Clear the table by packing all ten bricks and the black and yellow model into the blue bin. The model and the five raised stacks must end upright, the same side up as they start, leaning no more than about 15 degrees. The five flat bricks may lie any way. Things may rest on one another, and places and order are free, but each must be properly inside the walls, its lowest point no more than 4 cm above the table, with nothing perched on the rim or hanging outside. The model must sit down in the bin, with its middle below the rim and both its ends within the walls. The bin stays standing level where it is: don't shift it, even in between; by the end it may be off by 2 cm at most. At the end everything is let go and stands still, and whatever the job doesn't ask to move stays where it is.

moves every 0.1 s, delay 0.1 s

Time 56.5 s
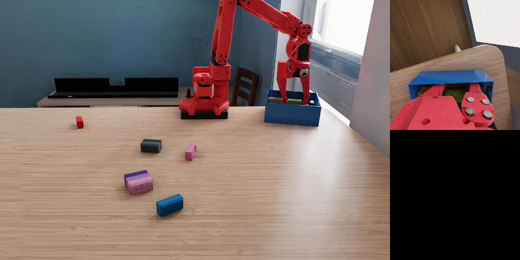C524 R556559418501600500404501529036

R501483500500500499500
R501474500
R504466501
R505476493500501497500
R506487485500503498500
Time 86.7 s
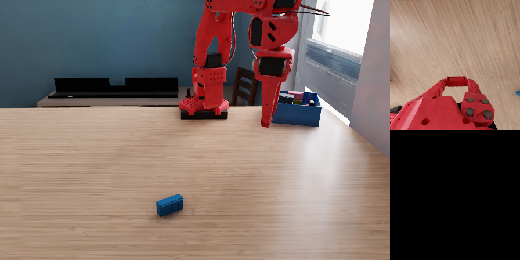C524 R531544361501600500534500594031

R548499547500455500490
R542499551500454500490
R533500555499456500490
R528500559499455500490
R518500562500455500490
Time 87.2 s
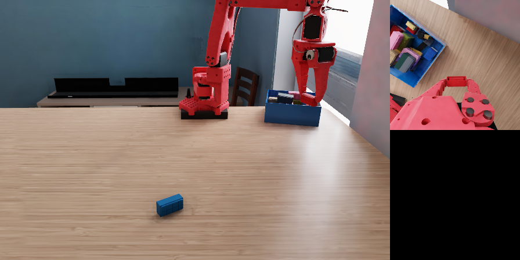C524 R553544387501600500453501588031

R511500563500455500490
R504501555500460500490
R499502549500465500490
R497503533500477500490
R496503521500485500490
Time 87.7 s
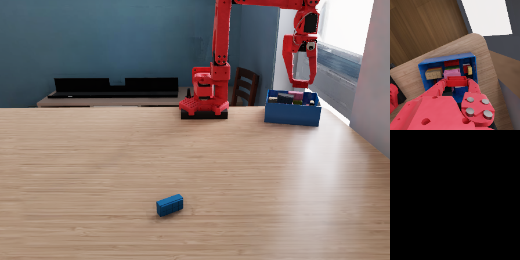C524 R556545415501600500407501537031

R498502510500493500490
R499500504
R500500501
hold
R499505500
R499509499
